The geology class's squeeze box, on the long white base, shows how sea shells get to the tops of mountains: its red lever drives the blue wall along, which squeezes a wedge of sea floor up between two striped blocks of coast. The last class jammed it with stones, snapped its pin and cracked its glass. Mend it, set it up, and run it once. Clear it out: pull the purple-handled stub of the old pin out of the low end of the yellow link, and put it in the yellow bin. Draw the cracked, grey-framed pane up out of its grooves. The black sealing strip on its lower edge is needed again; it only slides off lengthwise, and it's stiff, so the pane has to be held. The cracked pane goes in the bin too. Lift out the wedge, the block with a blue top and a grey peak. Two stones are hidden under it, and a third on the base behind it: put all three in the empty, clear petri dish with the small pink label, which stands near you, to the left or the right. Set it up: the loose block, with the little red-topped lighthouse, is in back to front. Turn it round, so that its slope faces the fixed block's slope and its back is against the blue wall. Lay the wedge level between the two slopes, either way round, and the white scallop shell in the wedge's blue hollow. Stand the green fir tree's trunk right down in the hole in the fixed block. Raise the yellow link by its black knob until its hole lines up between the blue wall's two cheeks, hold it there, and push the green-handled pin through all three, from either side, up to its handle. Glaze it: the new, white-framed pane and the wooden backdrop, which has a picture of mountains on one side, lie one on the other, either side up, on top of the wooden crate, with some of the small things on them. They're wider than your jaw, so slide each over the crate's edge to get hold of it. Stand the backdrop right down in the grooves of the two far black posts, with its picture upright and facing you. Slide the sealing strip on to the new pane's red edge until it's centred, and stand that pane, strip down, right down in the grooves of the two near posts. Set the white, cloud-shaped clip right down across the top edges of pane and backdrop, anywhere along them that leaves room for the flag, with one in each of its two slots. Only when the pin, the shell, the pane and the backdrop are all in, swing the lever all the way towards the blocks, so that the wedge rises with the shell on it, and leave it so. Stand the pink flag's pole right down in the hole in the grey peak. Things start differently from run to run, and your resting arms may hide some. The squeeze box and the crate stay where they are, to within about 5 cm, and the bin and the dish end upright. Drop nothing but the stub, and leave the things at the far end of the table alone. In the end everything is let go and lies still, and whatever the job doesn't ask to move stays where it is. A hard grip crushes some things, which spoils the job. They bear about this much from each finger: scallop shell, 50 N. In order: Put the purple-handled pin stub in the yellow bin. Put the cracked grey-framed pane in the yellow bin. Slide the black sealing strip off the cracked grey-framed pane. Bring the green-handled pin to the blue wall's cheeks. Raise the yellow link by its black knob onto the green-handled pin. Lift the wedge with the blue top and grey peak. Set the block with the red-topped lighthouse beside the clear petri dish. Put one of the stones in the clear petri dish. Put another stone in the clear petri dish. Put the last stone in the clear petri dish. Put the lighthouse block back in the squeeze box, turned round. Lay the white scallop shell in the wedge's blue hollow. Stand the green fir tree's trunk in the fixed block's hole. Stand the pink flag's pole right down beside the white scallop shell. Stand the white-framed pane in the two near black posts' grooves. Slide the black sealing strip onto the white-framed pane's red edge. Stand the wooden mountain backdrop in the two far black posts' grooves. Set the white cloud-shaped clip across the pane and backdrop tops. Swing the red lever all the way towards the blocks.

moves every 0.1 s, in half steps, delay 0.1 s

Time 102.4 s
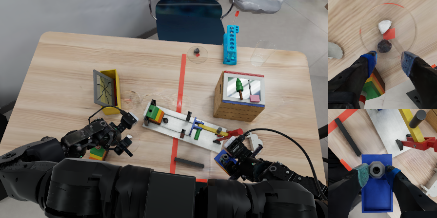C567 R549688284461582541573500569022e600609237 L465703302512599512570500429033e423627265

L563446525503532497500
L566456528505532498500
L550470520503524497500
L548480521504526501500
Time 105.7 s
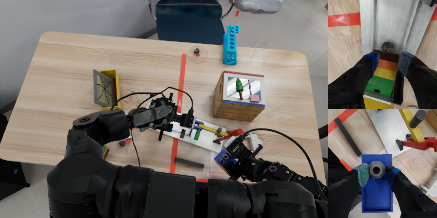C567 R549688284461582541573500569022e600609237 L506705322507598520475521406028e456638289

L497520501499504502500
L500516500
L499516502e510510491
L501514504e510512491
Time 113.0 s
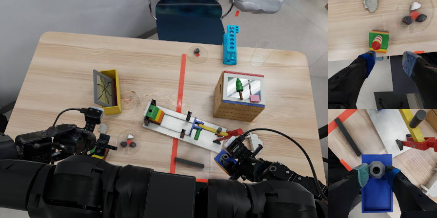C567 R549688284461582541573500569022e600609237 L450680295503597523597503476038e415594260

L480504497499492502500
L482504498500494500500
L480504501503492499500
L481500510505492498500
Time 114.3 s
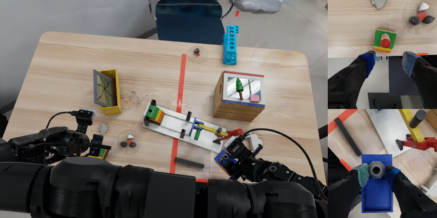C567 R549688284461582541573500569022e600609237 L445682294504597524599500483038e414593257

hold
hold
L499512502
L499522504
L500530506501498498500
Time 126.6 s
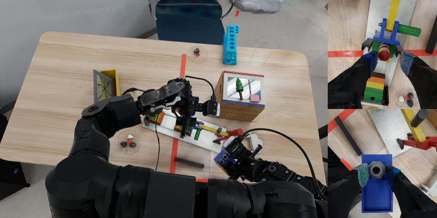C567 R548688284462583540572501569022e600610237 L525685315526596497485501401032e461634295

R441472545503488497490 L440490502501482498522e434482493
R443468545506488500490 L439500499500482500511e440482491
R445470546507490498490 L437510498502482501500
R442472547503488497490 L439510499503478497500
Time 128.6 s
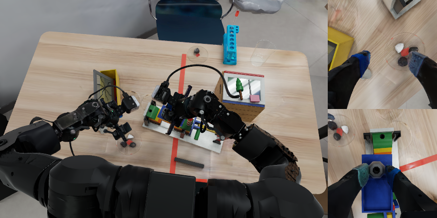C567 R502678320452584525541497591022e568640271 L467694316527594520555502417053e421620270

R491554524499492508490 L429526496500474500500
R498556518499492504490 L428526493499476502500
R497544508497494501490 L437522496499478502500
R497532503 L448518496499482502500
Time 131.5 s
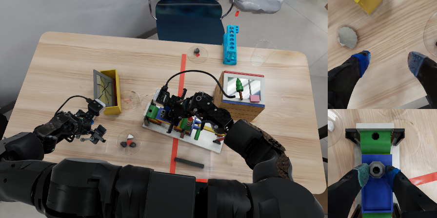C567 R500695325445581521535500594022e562639275 L442703316521593529580501440053e419618263

R504518499 L479506516508478495500
R504518499 L472508518510474495500
R503514497 L469506521512470496500
R501508496 L472508519510472497500
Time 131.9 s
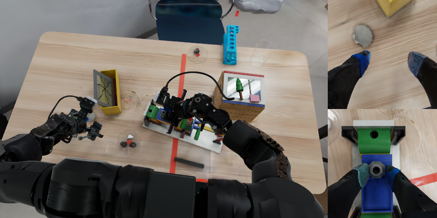C567 R500698326445581521535499594022e562639275 L437703320518590539589502455053e419618263

R501504498 L479508516508476495500
R502504501 L484508514508482496500
R504502501 L487508508505486498500
L493506508506486496500
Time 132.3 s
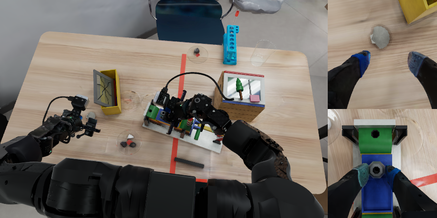C567 R500698325445581521535500594022e561640275 L432704323513587547595502469053e419619262

L491504507505486498500
L491506507503488497500
L494506506503490497500
L494506506505490498500
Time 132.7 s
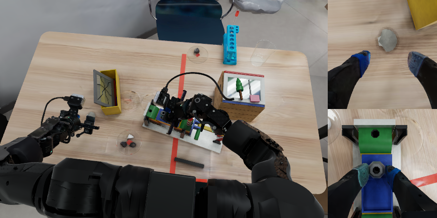C567 R500698325445581521535500594022e561640275 L429705325510586551598501478053e419621262

L499504504503494499500
L503504499
L504504499
L504504499
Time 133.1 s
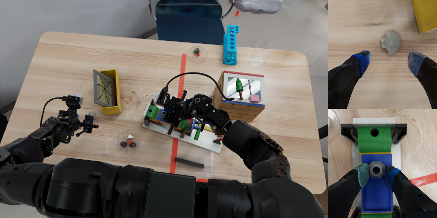C567 R500699325445581521535500594022e561640275 L428705326509584553598501482053e420621262

L504504499
L504502499
L504502499
hold
hold
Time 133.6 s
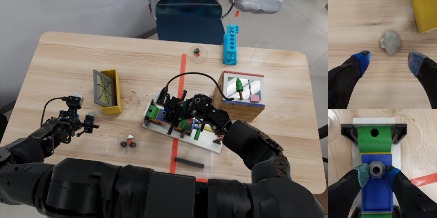C567 R500699325445581521535500594022e561640275 L429705326509585553598501482053e420621262

hold
hold
L503508503
L505516508500502500500
L508524513
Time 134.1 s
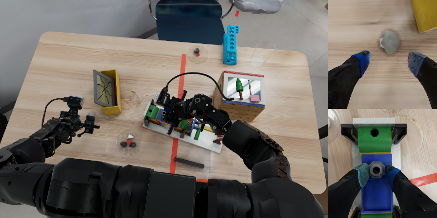C567 R500699325445581521535500594022e561640275 L429707326509585552598501482053e421623262

L505522517
L505520515
L502514511
L503512510
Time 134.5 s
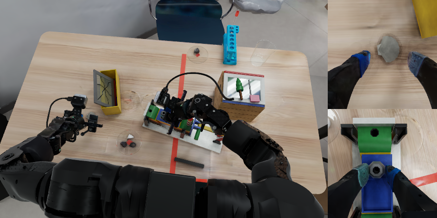C567 R500699325445581521535500594022e561640275 L430711329509584553598501482053e424627264

L502512507
L504512508
L503510510
L503508510
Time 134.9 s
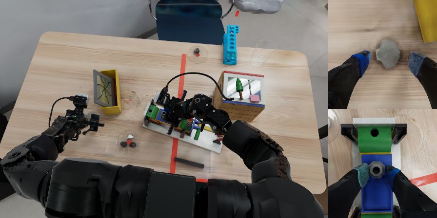C567 R500699325445581521535500594022e561640275 L431713330509585553598501482053e425630266

R500500500500500500515 L501504504500502500460
R500500500500500500515 L500502500500502500460
R500500500500500500512 L499502497499500502461
L499502497499500502470
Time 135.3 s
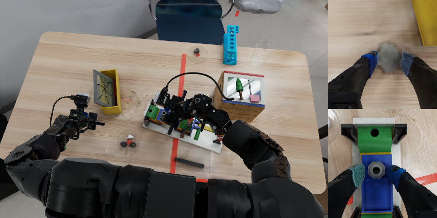C567 R500699325445581521535500594034e561640275 L431714331510584553598500482031e426630266

L498500499499500502470
L499500497500502500470
L499502497
hold
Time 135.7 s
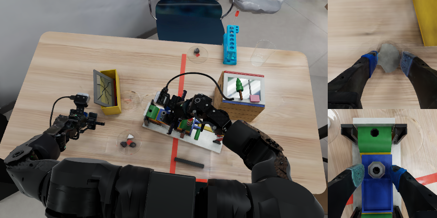C567 R500699325445581521535500594035e561640275 L431714331509584553598501482031e426630266

hold
hold
hold
R507488498 L499488497497498501490
R516478497 L496476499
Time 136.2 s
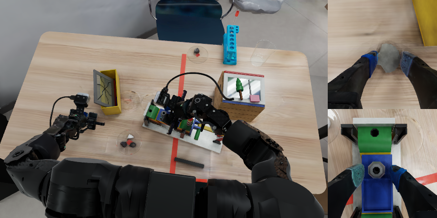C567 R500698325445581521535500594035e562639275 L431714331509584553598501481031e426630266

R533462497502506501500 L503450499503502499490
R544450497502512501500 L503430497505504498490
R542448507501520503491 L511422493510510497490
R536454513502524505491 L519424490510514495490
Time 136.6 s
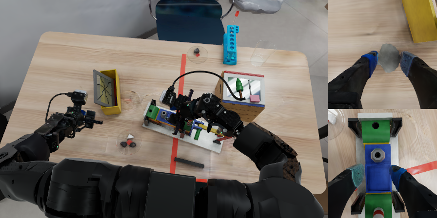C567 R506691323447581523538499592034e569638272 L432704330511584553598500479031e421623264

R533462514502522505494 L520434486508514495490
R535466515501524504500 L519432488510516495490
R536466517501528504500 L523430485510518495490
R536466519502526505500 L523430483510518495490
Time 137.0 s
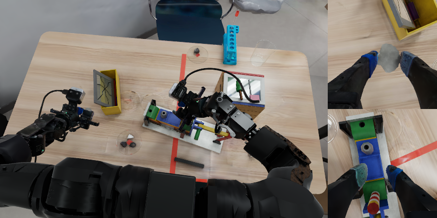C567 R513684325449580532553500585027e574637269 L435691326519581556595499469031e416610260

R541468517502528505500 L528432481509518493490
R547468517501532504500 L531432479508520495490
R542472513501526504500 L526444482508518496490
R551472512503528503500 L543462486505522498490
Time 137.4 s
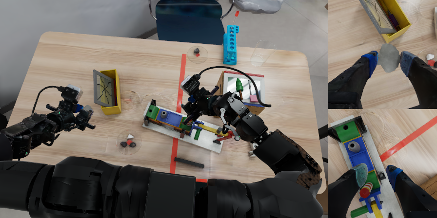C567 R520678328454578541568501573027e579636265 L439677323529576558590499456031e414597259

R567472509501536503500 L561472490503528499490
R550480508499526502500 L551478499503520497490
R542482507502522501500 L548492509504518501490
R549480505501526503500 L562508510502522505490
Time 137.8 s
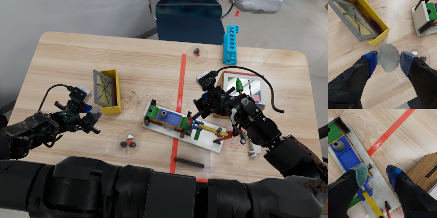C567 R530674330462578550581501559027e583634260 L448674320537576553582499443031e415595259

R557480506502526501500 L577508511503522499490
R558480504502528501500 L575506510501522498490
R557480501502528501500 L574508512502524501490
R558482500502526501500 L576506513503524499490
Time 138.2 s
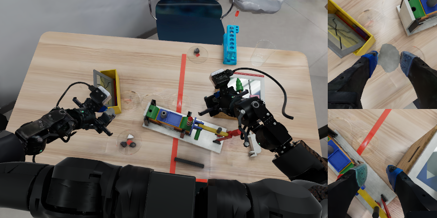C567 R540671330471577557590502544027e587633256 L461678320542579545571502430031e415605260

R559484496502528501500 L575508510501524498490e521580508
R564486493503530499500e512494468 L574510512500526500490e528580512
R560486494503526499500e509496469 L565514509500520500490
R558486493503526499500 L565514509499522502490
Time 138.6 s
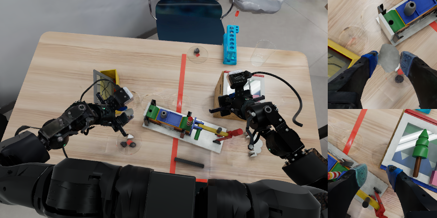C567 R551669328482577561596501526027e590630251 L476681320549580535557502418031e419620262

R560488492503526499500 L571512511499524502490
R554488492503524499500 L571510511500522500490
R543490494503518499500 L569510510500522500490
R530490498504514499500 L571512509501524503490
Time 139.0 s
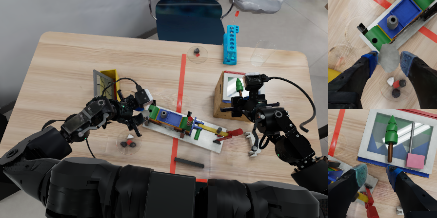C567 R562668326494577563599500510027e592628246 L489685321552582525542502409031e427630269

R526492499503512499500 L569512508499524502490
R515492501502506501500 L569512508499524502490
R508492503 L568514512501522503490
R505494504 L565512509499520502490
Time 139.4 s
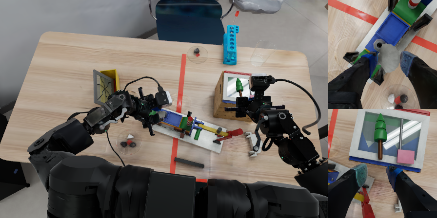C567 R565668325497577564600500505027e593627245 L502689321553584515525502403031e436636276

R505494504 L550516508499516502490
R505494504 L537518509500512500490
R505494504e493510495 L530516506498510499490e521492529
R504496501e493512495 L521506506e509486527
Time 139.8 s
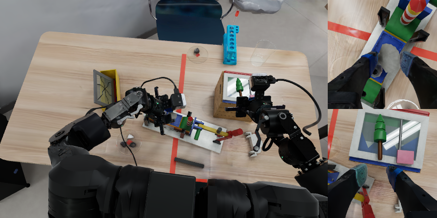C567 R566667326498577564600500504027e593627245 L512693321552585508513501401031e444639281

R499498502 L510506508
L507510505
L506514502
L506512502
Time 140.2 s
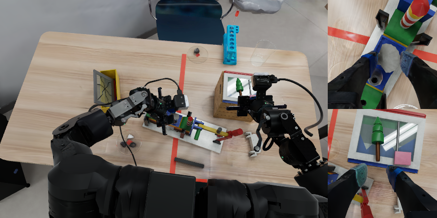C567 R566667326498576565600500504027e592628244 L513695322552585507511501401031e446637284

L506510502e502490513
L506510500e502490513
L502508505
L501502509
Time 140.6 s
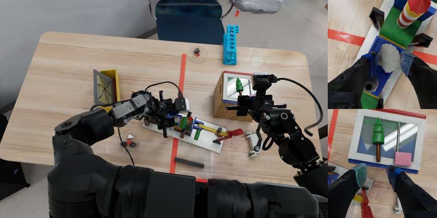C567 R566666326498576565600500504027e592628244 L514699321552585506510500401031e447637286

L502500505
L505496504
L505496504
L505496504
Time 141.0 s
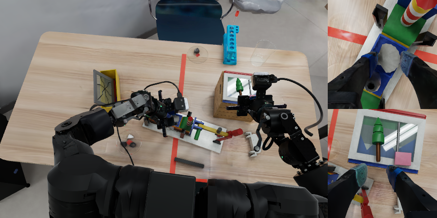C567 R566666326498576565600500504027e592629244 L513699321552585506511501401031e447637286

L505496504
L503496503
L503496503
hold
R500510506
R499518515
R500526519 L501498503
R498526518498498499500 L501498504
R493530512 L501500504
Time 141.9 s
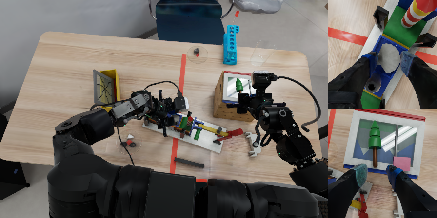C567 R567669329498576565600500503027e590631246 L514699322552585507511501401031e447637286

R494524511 L499500504
R494520506496498499500
R495514502
R492514504
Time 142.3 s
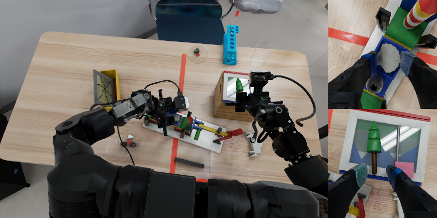C567 R567672332498576565600500503027e588633248 L514699322553585507512501401031e447637286

R494518504
R492520504
R494516504
R493512502499498497473 L499502502500502500514
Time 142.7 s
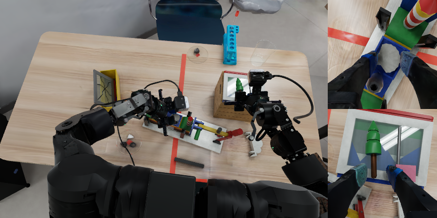C567 R567674333498577564600500503027e587634249 L514699322553585507512501401031e447637286

R494508500499498497473 L499500502500502500514
R492506497498498499488 L500500500500500500511
R494506498498498499493
R494506498498498499493
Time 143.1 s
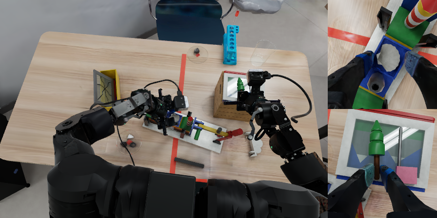C567 R567675333499577564600499503007e587634250 L514699323553585507511501401044e447637286

R495506496498498499493
R497506497
R497506497
R499504497
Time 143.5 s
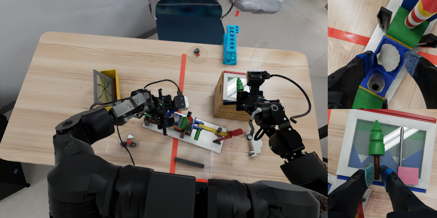C567 R566675334499577564600499504007e587634250 L514699323553585507511501401044e447637286

hold
hold
R501490498 L494490500
R503476499 L487478502
R490464498508496503493 L477462498501496498500
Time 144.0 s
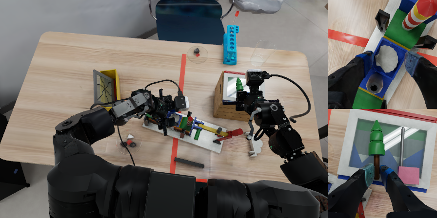C567 R566675333498577563600499504007e587634250 L514698322553584506511500401044e446636286

R485454501516494504493 L468452499499494496500
R468466495522488504493 L475448497498490489500
R463470497532486505493 L482450496495486483500
R454482492534482506493 L488454493494480476500
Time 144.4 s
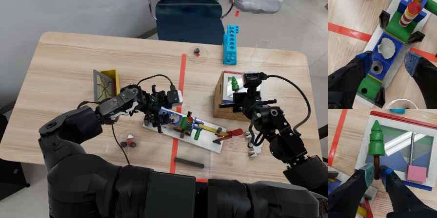C567 R560670331491571570599501512007e589633247 L510688322558581508516498401044e439633284

R454486492534480506493 L490458492492478474500
R452490491534480506493 L490460492490478475500e464480476
R447492487533480508493 L492458493490478475500e466478477
R445496487531480507493 L490460492492478476500
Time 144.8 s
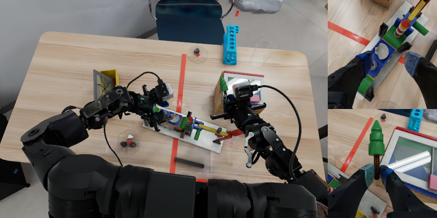C567 R550668329478551583597500526007e588634240 L508678321571570513530487405044e432630279

R445504482530480506493 L491460490491478473500
R447504483530480506493 L491460490491478473500
R447502483530480506493 L490460492490478475500
R446502485530478506493 L491460490490478475500
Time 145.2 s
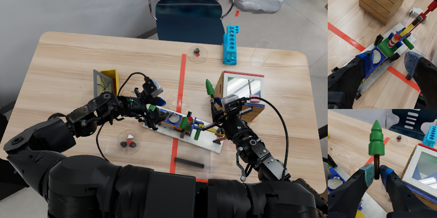C567 R539667326464530588592496539007e585637237 L507670319580556521541473413044e426627273

R444502484529478508493 L490460492492478476500
R446500485531480507493e468526501 L491462490492480476500
R447498487531480507493e464528504 L492464493491480478500
R451498489529482508493 L494478494493486485500
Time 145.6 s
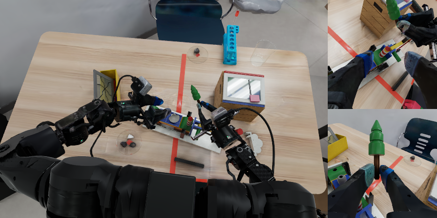C567 R528668323449508586585490552007e580641237 L505661318586542530547459422044e422623268

R457500489526484505493 L496486494496492492500
R468498495520488503493 L495492496498496495500
R474498495516490504493 L496496499e500506487
R476494496516490504493 Le502510490
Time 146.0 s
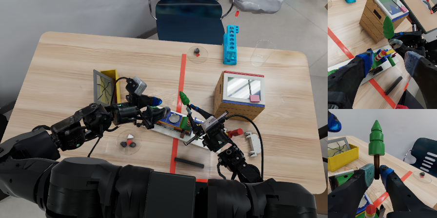C567 R520668320440493580580483558007e575645239 L504658318586537534549454426044e421622266

R478496496514490503493
R482496498511492504493
R484496498509494503493
R490496498506496502493
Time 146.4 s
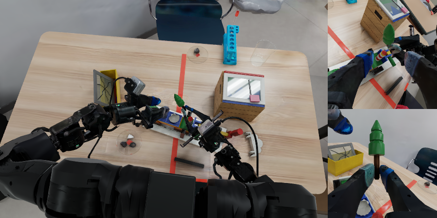C567 R516668319436485575577480561007e572646242 L504658318586537535549454426044e421622265

R492494499506496502493
R488494498510494502493
R485494499510494502493
R491496501
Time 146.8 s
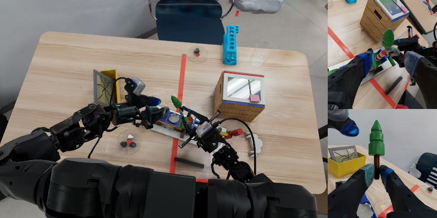C567 R514668319434482573575478563007e571647243 L504658318586537534549454426044e421622265

R497494501 Le503508492
R499494502 Le503508492
R499494502
R499494502
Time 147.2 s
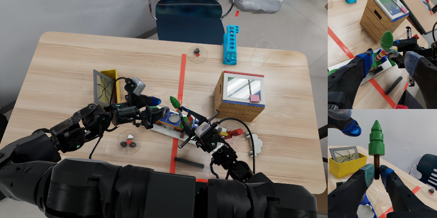C567 R514669319433481572574477563007e570647243 L504658318586537534549454426044e421623264

R499494502
R499494502
R500496500
hold
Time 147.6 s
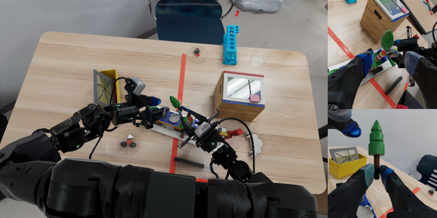C567 R514668319433480572574477563007e570647244 L504658318586537534549454426044e421624264

L506504502
L513508505501500503500
L522512510
L527514514
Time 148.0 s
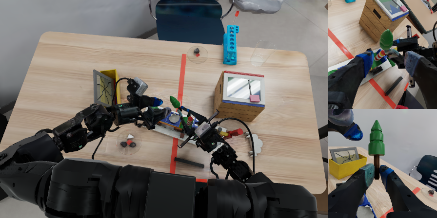C567 R514668319433480572574477563007e570647244 L506660318586537534549455426044e423625264

L519510511502498501500
L515508512
L516508510
L514508509501500503500
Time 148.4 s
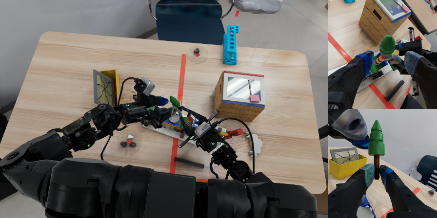C567 R513668319433480572574477563007e570647244 L510662319586537535549455425044e426630266

L512508509e515520499
L509506510e516520497
L510504508
L509510505
